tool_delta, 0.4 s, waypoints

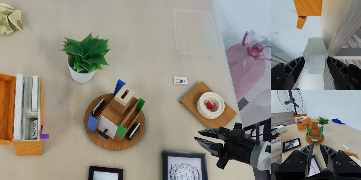R 377 938 364, -75 51 43, 49 -1 87, 20. L -187 1142 107, -70 0 71, 0 100 0, 54. Camera 1170, 17 87 47, 98 -19 0

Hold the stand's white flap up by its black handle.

R500500500500500500501 L500467500500500500459
